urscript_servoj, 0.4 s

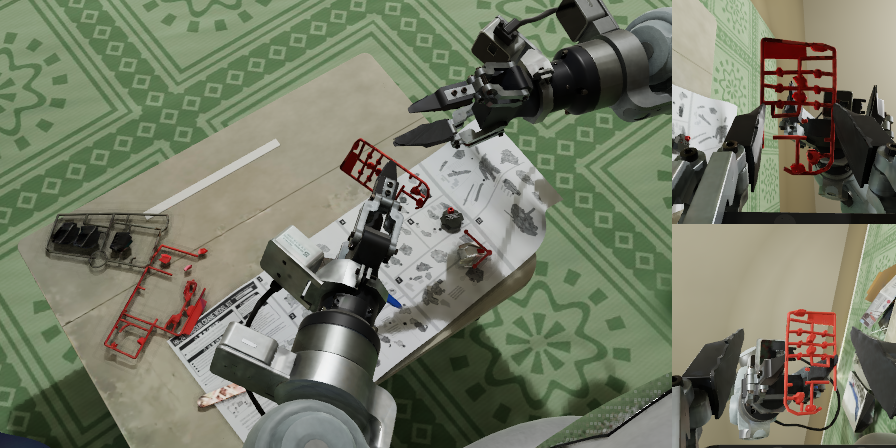R joints -23 27 -40 83 111 -38 -60, 422 -121 232, 17 98 9, 16 6 -99, 68. L joints 24 -40 56 -127 -117 -33 -11, 387 -70 216, 69 -69 -23, -1 -33 94, 43. Camera 52 183 950, 39 -23 -89, -51 -86 0
servoj([-0.3987, 0.4731, -0.7032, 1.4486, 1.9322, -0.6657, -1.0447]) # right
rq_move(68) # right
servoj([0.4263, -0.6905, 0.9758, -2.2138, -2.0502, -0.5823, -0.1836]) # left
rq_move(136) # left

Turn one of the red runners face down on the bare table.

rq_move(69) # right
servoj([0.5539, -0.6951, 0.9197, -2.0851, -2.0775, -0.4835, 0.1921]) # left
rq_move(255) # left
